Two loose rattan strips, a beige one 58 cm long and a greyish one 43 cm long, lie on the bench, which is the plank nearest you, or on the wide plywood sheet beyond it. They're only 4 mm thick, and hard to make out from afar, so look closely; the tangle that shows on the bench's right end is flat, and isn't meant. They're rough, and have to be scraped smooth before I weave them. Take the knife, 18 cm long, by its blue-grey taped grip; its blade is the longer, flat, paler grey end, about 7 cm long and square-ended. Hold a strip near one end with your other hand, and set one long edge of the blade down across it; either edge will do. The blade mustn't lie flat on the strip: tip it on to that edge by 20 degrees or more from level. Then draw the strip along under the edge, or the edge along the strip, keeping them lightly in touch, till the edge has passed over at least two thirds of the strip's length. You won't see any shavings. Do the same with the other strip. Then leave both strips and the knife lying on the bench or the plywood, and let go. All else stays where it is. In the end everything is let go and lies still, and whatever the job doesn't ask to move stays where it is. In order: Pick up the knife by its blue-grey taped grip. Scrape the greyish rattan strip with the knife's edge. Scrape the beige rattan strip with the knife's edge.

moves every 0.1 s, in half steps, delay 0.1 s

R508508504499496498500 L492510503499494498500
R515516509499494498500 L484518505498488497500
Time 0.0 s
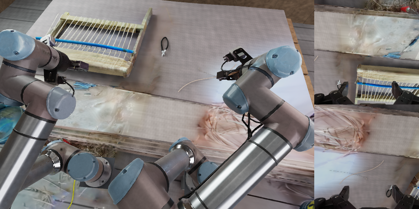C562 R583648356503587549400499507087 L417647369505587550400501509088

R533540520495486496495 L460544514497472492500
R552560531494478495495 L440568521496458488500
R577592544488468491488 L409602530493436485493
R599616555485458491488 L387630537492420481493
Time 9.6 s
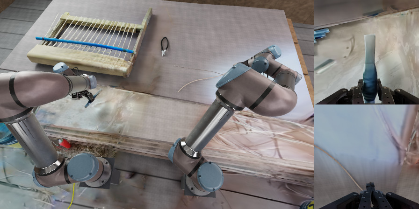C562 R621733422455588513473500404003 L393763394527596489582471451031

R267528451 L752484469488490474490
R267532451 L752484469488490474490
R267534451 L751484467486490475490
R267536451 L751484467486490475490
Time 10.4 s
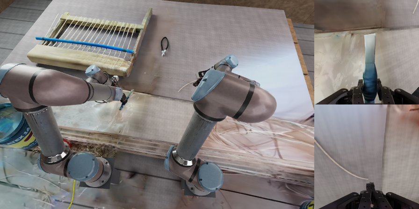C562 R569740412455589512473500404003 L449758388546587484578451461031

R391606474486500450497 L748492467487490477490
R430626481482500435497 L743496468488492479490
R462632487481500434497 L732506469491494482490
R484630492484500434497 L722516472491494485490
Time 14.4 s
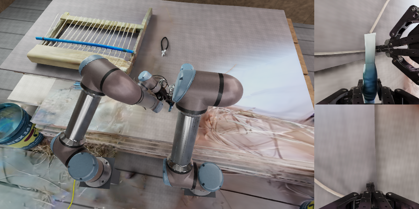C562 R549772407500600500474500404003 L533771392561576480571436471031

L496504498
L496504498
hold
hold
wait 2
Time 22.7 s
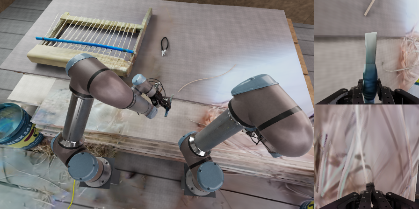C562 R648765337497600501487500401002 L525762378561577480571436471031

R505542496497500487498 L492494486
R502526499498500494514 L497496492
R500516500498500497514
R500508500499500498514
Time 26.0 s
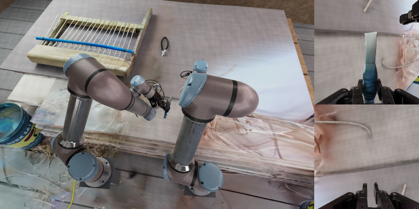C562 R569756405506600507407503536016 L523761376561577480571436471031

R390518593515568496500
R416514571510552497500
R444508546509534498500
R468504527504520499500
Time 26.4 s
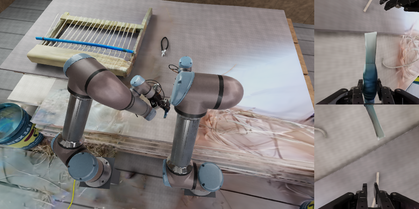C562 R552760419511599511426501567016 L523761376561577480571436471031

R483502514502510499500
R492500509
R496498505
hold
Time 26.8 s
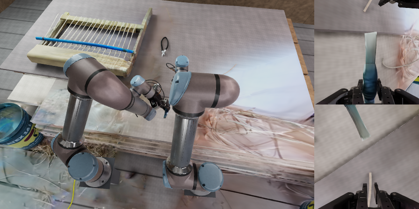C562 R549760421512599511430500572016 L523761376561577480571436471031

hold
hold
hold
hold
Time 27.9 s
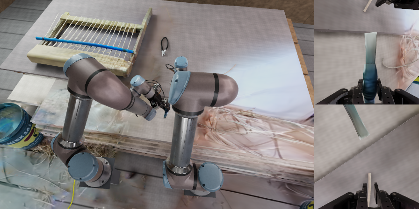C562 R549763422513598512431501572016 L523761376561577480571436471031

R500546500
R500536500
R500526497
R500518497
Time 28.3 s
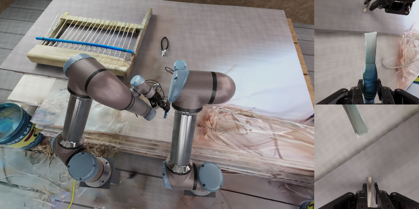C562 R549769423514598514431500572016 L523761376561577480571436471031

R500510497
R499506498
R500504500
hold
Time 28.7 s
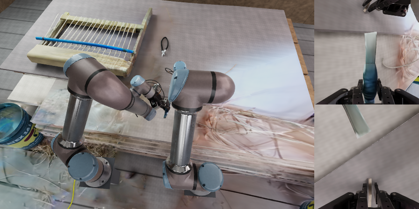C562 R549770422514598514431500572016 L523761376561577480571436471031

hold
R500500500500500500483
R500500500500500500483
R500498500500500500483
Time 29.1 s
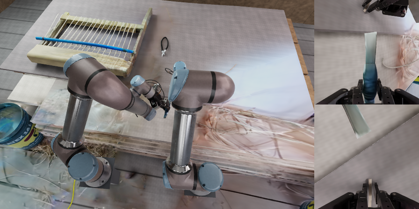C562 R549771422514598514431500572016 L523761376561577480571436471031

hold
R500500500500500500495
hold
hold
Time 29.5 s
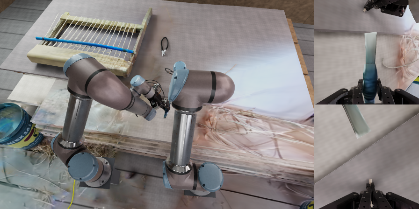C562 R549771422514598514431500572003 L523761376561577480571436471031

hold
R500492500
R500486500
R502460496503498498497
R504434495506496495497
R509392485516490488497
R514358476524484479497
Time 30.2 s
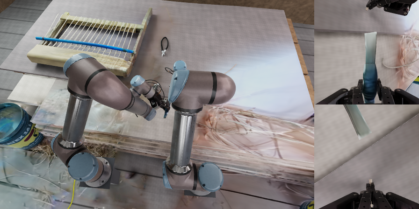C562 R550767422515598515430500572003 L523761376561577480571436471031

R525332463532472473497
R533318451539462469497
R549330439539446472497
R560348430534434476497
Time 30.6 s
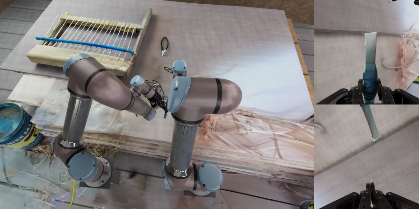C562 R552749418522593528423499564003 L523761376561577480571436471031

R578380421528420483497
R587408417520410490497
R598428414515402493497
R602442410512396496497
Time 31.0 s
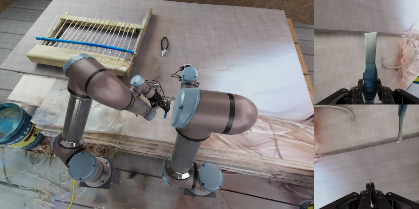C562 R561734409517588545407499537003 L523761376561577480571436471031

R603450414509394498497 L504500499
R603456417509392498497 L510500497
R599464428507392499497 L527500492
R598470437507392499497 L541500488
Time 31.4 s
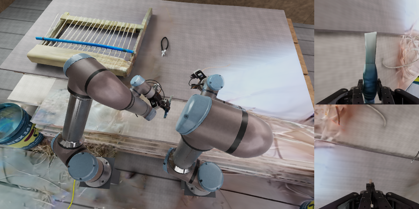C562 R573728399496586550400500494003 L524761376561577480571436471031

R593478450506392501497 L562502482498500501490
R592482462506392501497 L577504478
R586494474504392502497 L587502475496498501490
R579502484503394500497 L594502475
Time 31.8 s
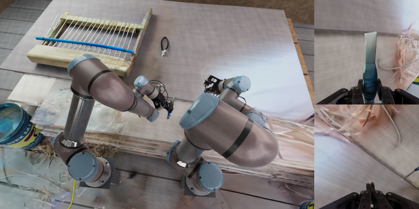C562 R585726392475586544413500450003 L530761374561577480571436471031

R566522500500398500497 L598502472
R554536511499400496497 L599502471
R539554528497404492497 L601502470497498502490
R529570538496408488497 L602502471
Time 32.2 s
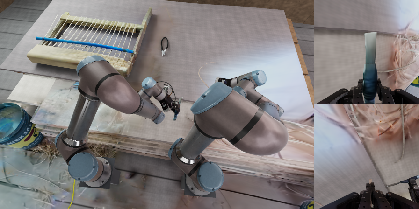C562 R592727391460586532438500421003 L540761371561576479571436473031

R520584545495412484497 L602502471
R514596547493418478497 L602502471496498501490
R507612545493428468497 L600504473
R504624540494438459497 L599504474
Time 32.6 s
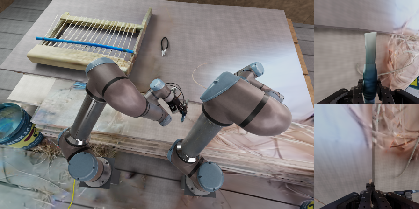C562 R596737396457589512476501403003 L553760368561577479572436474031

R499636534496450450497 L596506486
R498642530496458442497 L590508498497500502490
R497634522498468446497 L583512522
R495624516499476450497 L576516542
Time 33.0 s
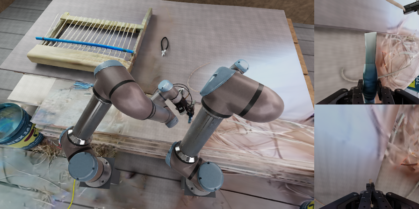C562 R596753401474596501499501400003 L565760366561576478572435475031

R496598511499484463497 L570518560
R498578507500490474497 L565522574
R498554504501494484497 L556520575
R500536503501496492497 L549520573
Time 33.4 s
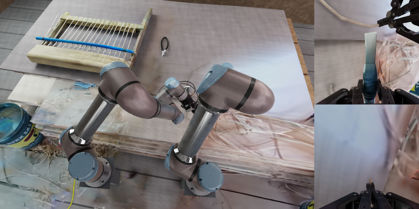C562 R596765402490600499507500400003 L574762373560577478573436475031

R498522501 L538516559
R500512500 L528514546
R500506500 L518510529
L511508517
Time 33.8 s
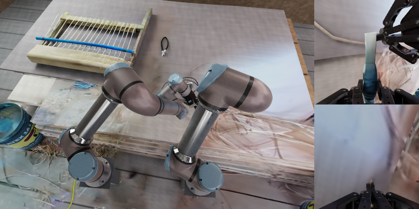C562 R596768403493600500508500400003 L579764380560577478573436475031

L505508509
L502506503
L500506500
L499504498
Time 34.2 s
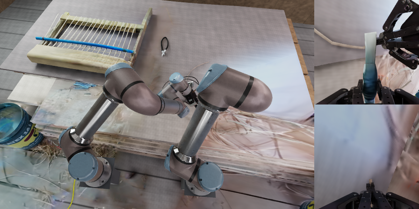C562 R596769403493600500508500400003 L580764382560577478573436475031

hold
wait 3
R509500495500504500497 L506498498500502500490
R520500490500508500497 L515498496500506500490
R547498476500520500497 L532496493500516500490
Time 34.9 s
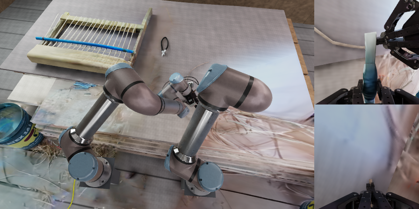C562 R596769403493600500508500400003 L580765382560577478573436476031

R573496466500528500497 L551496488500526500490
R595492456500538500497 L566498484500534500490
R610490450500544500497 L578496483500540500490
R619490445500546500497 L582496482500542500490
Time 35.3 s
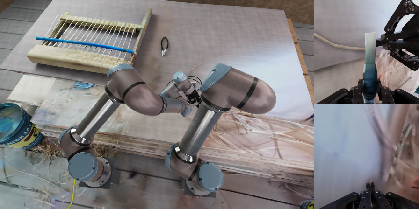C562 R603769399493600500498500400003 L585765381558577472570436469031

R623490443500548500497 L586496481499544498490
R618490446500546500497 L586496481499544498490
R612490448502544499497 L585496479499544498490
R588494460502534499497 L575502482500540500490
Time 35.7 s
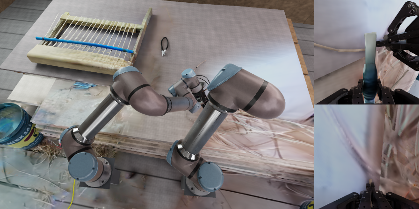C562 R617768392493600501479499402003 L595764379552577462564436457031

R565498470502526499497 L566508484500534500490
R541500481500516500497 L546514487500524500490
R524502489500510500497 L531520491500516500490
R514500495 L518520494500508500490
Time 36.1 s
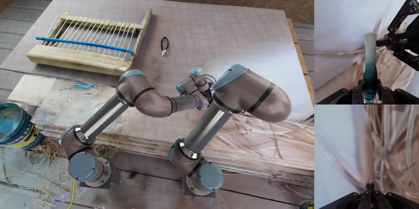C562 R626768388494600502467500406003 L602765377546577455557436448031

R508500497 L510520497
R504500499 L506516498
L503512498
L502510499
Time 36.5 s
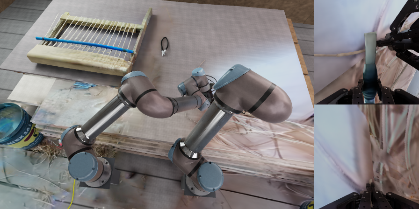C562 R627768387494600502466500406003 L604767377545577454555436447031

L502506499
L502504499
L502504499
hold
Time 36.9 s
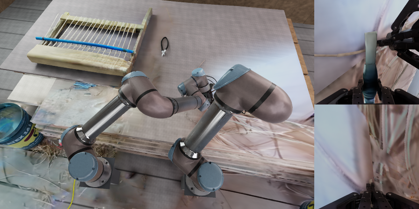C562 R627768387493600502465499406003 L604768377545576454555436447031

hold
hold
hold
hold
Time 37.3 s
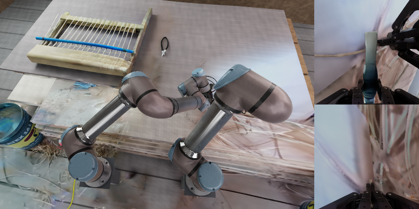C562 R627768387494600502465500406003 L604768377545577454555436447031

hold
R505500496
R511498491
R530492479 L498500501
R545488467 L498502501500502500490
R557480456 L497502502500504500490
R562474446 L497502502500508500490
R566472438 L496502505500510500490
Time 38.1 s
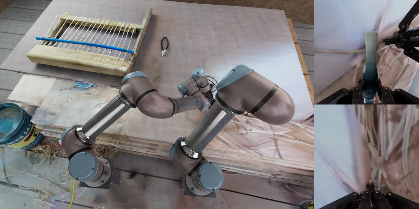C562 R632767384494600502466500406003 L604768376544577454555436447031

R565470434 L493502508500512500490
R562468426 L493500508500512500490
R555468421 L493498508500512497490
R549464416 L493498508500512497490
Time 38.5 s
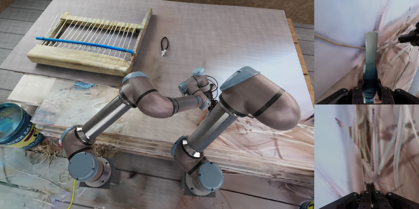C562 R639764378494600502465500406003 L603769377542577452553436445031

R542462411 L493498508500512497490
R535460405500504500497 L493498508500514500490
R529458401500508500497 L495500509500514500490
R520456396500510500497 L495498509500514500490
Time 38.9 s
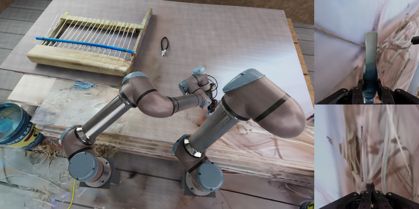C562 R645760368494600502465500406003 L603769378540577450550436442031

R513456393500512500497 L496498508500514500490
R505454389500514500497 L496498508499514498490
R500454389500514500497 L495498509499514498490
R494450391500516500497 L493498508500512500490
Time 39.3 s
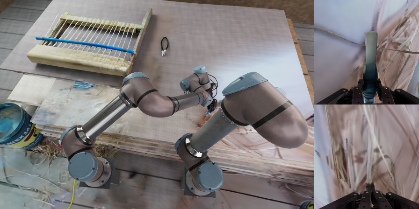C562 R648754354494600503461500408003 L602769378536577447546436439031

R489448392500516500497 L493500508500510500490
R486444397500516500497 L496498505502506499490
R482442402498514501497 L498498504
R483448419498512501497 L500498503
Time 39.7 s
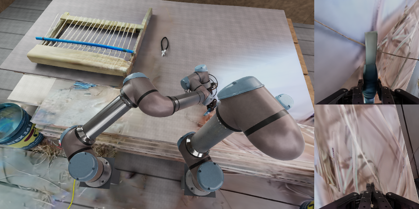C562 R647747341494600503455500411003 L601769379534577446543436437031

R485456435498510501497
R490470457500506500497
R492482473
R495492486
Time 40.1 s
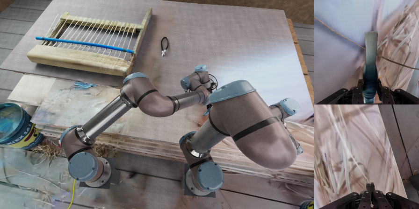C562 R645742333494600503451500413003 L601769379534577446543436436031

R497496492
R496498495
hold
hold
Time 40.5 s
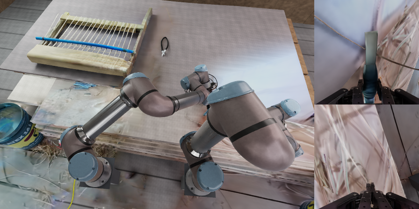C562 R645741332495600503451500413003 L601769379534577446543436436031

hold
hold
hold
hold
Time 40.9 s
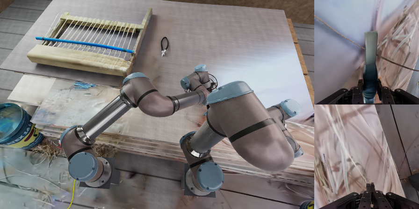C562 R645741332494600504450500413003 L601769379534577446543436436031

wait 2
R502496496
R504490489500502500497
R505476474500506500497
R507462457500510500497
R506448442500512500497
R503440432500514500497
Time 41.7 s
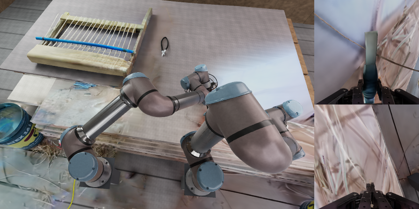C562 R645738329494600504449500414003 L601769379534577446543436436031

R498434426500514500497 L500502500
R493432422500514500497
R484428421500514500497
R479426420500514500497
